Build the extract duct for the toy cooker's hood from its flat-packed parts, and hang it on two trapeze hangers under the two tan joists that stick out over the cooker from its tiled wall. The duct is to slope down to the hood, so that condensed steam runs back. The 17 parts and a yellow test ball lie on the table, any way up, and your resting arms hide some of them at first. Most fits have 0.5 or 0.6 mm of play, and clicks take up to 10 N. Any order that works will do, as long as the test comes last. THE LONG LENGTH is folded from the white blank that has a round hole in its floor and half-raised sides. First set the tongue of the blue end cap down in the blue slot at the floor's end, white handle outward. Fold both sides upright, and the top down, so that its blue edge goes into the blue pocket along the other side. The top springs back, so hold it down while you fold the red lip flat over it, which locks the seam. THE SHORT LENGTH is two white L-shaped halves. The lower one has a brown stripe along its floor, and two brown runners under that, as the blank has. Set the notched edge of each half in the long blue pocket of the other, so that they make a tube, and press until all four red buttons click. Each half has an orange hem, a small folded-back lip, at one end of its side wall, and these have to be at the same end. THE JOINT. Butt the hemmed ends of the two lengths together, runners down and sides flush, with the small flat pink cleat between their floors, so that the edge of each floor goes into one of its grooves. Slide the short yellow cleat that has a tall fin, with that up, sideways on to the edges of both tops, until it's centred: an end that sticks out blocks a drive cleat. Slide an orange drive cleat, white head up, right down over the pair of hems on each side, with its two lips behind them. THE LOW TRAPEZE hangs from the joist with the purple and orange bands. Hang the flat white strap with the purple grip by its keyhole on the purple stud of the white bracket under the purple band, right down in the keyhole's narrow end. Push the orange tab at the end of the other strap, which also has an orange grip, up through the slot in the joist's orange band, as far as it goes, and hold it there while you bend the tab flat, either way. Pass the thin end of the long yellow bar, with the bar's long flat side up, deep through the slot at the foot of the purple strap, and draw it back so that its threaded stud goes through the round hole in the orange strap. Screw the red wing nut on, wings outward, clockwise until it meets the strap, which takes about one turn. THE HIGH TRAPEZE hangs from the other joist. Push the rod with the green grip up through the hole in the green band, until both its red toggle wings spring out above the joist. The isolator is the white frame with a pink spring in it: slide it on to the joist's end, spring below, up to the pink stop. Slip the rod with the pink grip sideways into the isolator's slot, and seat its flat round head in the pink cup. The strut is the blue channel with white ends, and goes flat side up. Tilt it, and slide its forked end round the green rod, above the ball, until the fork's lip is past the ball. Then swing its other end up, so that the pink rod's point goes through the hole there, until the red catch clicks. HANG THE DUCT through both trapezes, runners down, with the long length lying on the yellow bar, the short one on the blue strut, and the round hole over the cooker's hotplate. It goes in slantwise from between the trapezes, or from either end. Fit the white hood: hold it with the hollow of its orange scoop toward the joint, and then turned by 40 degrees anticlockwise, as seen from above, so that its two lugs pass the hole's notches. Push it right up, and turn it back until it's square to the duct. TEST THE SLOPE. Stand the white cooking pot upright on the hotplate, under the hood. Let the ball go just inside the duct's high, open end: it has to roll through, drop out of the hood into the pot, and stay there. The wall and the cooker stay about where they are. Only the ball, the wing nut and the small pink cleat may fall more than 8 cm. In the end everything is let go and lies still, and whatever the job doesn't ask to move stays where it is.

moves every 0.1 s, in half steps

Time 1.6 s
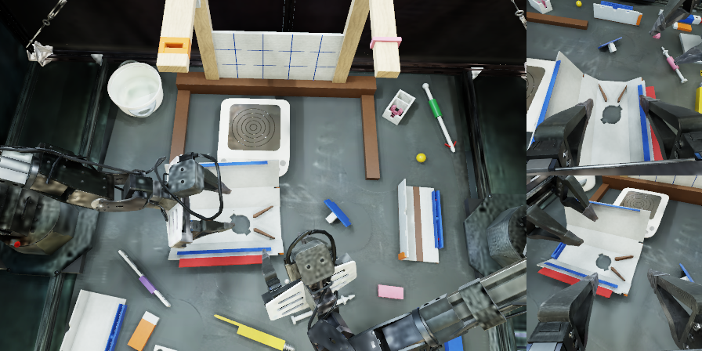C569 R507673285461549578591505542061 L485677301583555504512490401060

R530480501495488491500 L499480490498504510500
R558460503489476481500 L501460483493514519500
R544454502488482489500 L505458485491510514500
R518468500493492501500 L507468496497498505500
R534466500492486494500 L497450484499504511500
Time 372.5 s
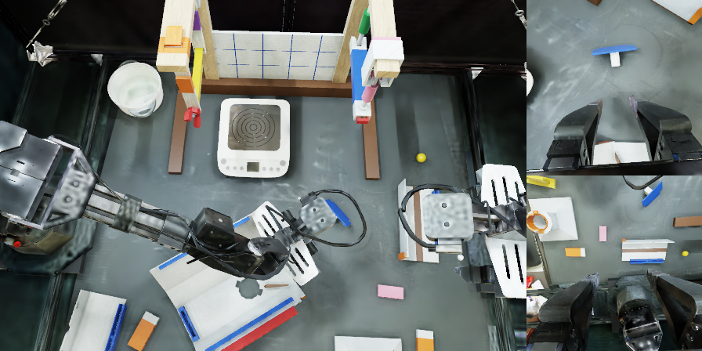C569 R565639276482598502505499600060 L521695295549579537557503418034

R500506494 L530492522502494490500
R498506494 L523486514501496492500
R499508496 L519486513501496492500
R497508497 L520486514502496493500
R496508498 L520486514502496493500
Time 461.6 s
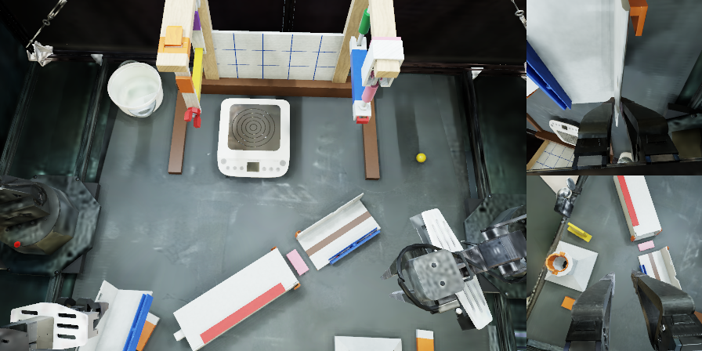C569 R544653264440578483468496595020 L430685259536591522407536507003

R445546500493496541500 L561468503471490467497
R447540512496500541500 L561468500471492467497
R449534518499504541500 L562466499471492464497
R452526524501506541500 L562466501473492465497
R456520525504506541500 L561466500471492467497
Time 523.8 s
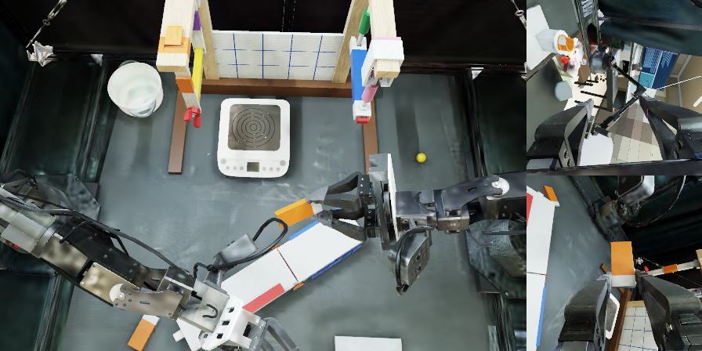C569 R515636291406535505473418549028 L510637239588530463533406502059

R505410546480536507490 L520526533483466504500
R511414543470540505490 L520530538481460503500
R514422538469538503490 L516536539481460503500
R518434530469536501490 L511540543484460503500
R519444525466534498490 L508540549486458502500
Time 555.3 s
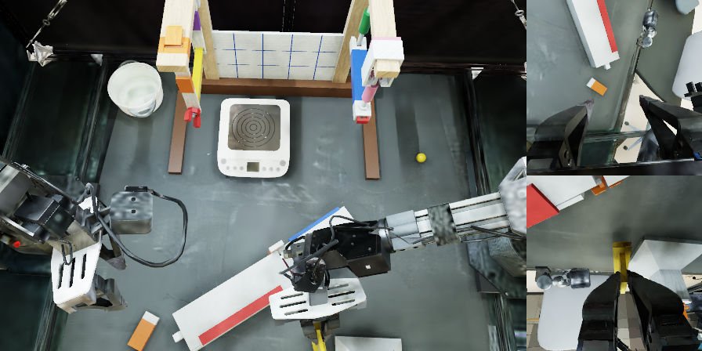C569 R523691245508587451599500517006 L449649264532588465523457413059

R492488539500474503495 L519540464479486491500
R490488540500474503495 L524538466479486491500
R490486549500466503495 L530544461475480490500
R490486559500460500495 L539548456471476488500
R490486565500460500495 L542544453470476489500
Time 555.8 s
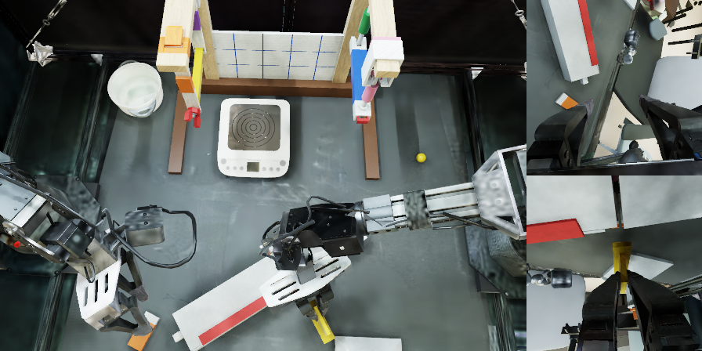C569 R523690255522586454590499543006 L457657255547576455531438428059

R490490543501474502495 L542540460470474489500
R491492521501490502495 L545534466471474488500
R492492507 L546528471471472488500
R491490502 L548526476472472490500
R491492502 L550522481474470488500
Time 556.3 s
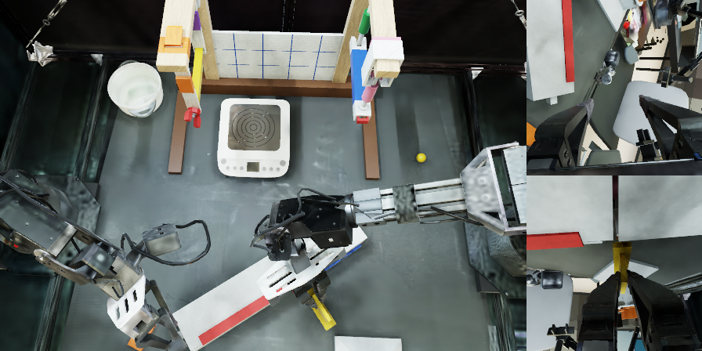C569 R523690260528586457585498553006 L469663247565559451538420454059

R489492502 L553520488475468490500
R493494501 L552518492477468488500
R497496500 L554516498477468488500
R497496503 L555516502480468486500
L555516505481468485500
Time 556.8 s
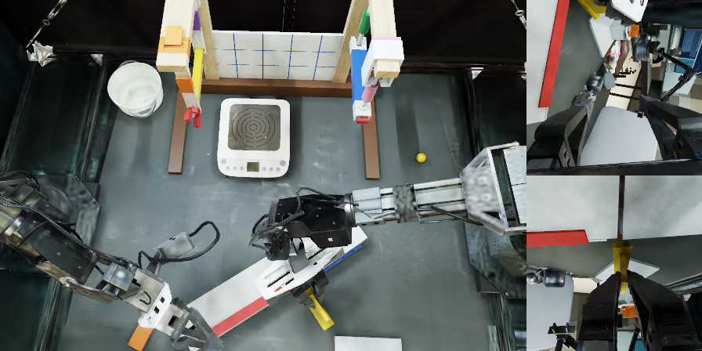C569 R522689260527586457585499553006 L482667245581544461540410481059

L550514509483468486500
L545508509487472488500
L538504507488476489500
L522500504493486492500
L518500506495488494500
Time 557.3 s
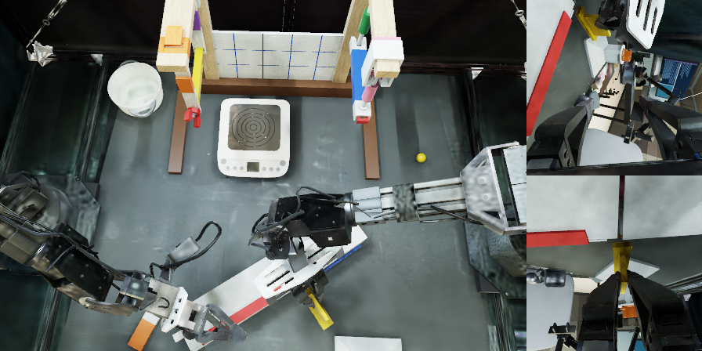C569 R522689260527586457585499553006 L490670247590536473536407495059

L518500506495490494500
L517498504495490494500
L514498504496490493500
L514498504496490493500
L515498505495490494500
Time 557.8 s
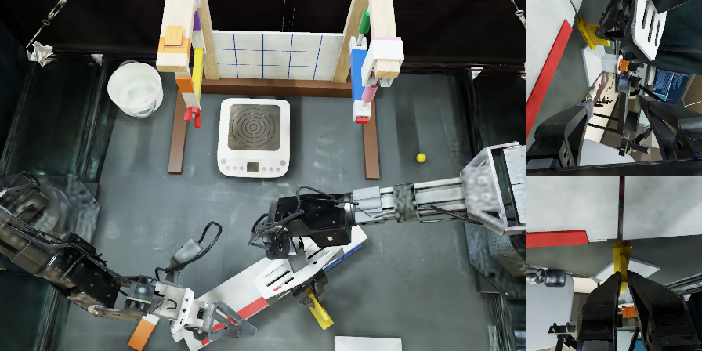C569 R522689260527586457585499553006 L494672249592532479533406500059

L514498504496490495500
L507494502499494496500
L502494499
L499492498
L498492501
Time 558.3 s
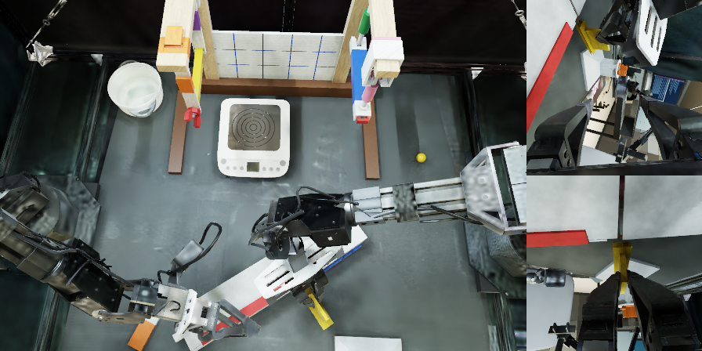C569 R522689260527586457585499553006 L495672249594531483532405504059

L497494500
L498494501
L499494498
L499492498
L499494498
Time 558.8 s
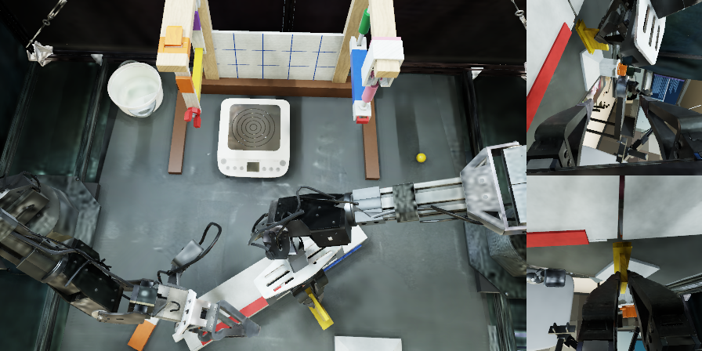C569 R522689260527586457585499553006 L495672249594530483531405503059

hold
hold
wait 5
R496498501500500503495
R493496504500500506495
R493496504
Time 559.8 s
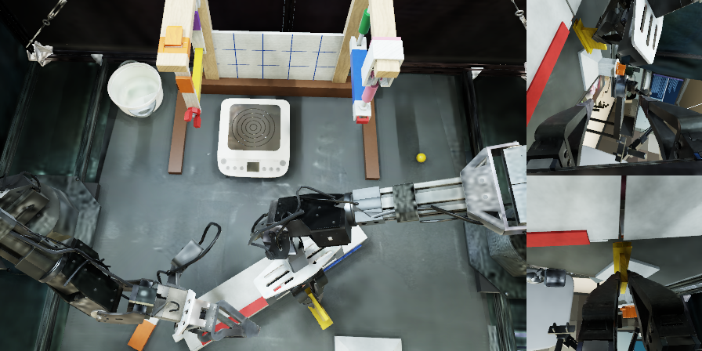C569 R522689260526587457585500553006 L495671249594530483531405503059

R492496507500500506495
R491494508
R491494508
R492494507
R495496504
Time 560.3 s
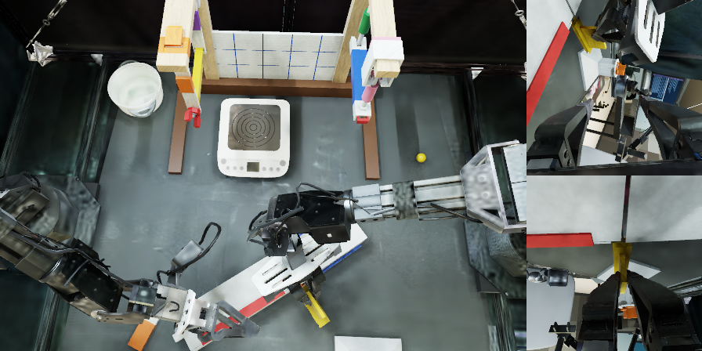C569 R521688261525587457585502553006 L495671249594530483531405503059

R497496503
R497496503
R500496503
R498498504
R498498507
R498498510
R497498508
R497498508
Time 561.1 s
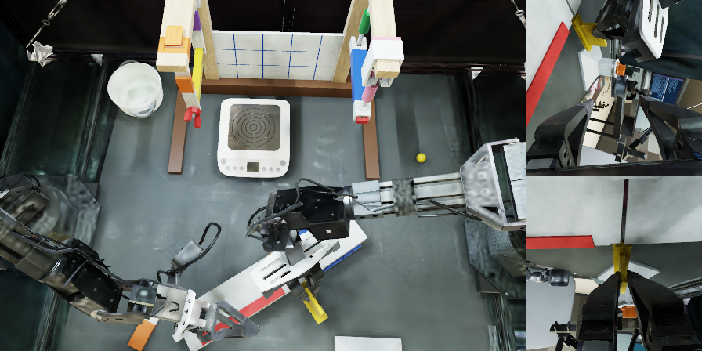C569 R520688263524587457585503553006 L495671249594530483531405503059

R497502505
R497500505
R495502507
R495504507
R495506510
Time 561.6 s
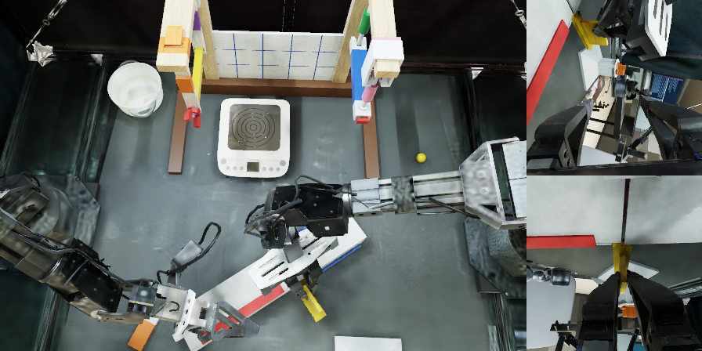C569 R519687264524587457585503553006 L495671249594530483531405503059

R497506508
R497506508
R497506508
R498506507
R498504504
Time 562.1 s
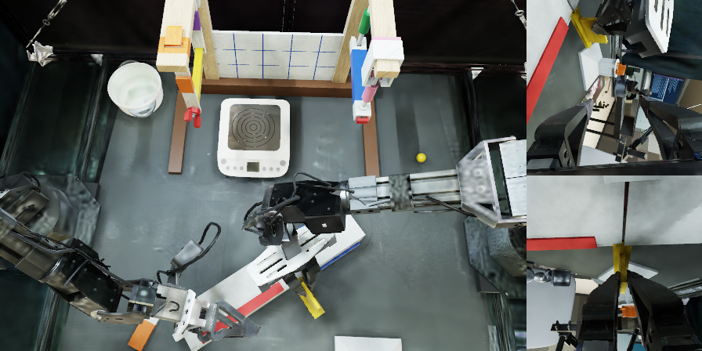C569 R518687265524587457585503553006 L495671249594530483531405503059

R498506504
R500506503
R498506501
R500504503
hold
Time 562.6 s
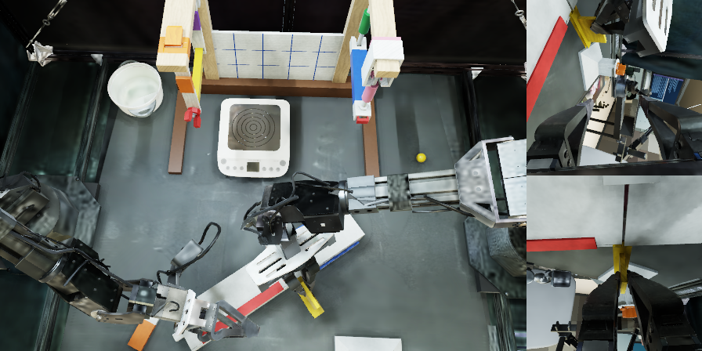C569 R518688265524587457585503553006 L495671249594530483531405503059

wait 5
R500502500
hold
R500502503
R497502503
R497502505
R495500507
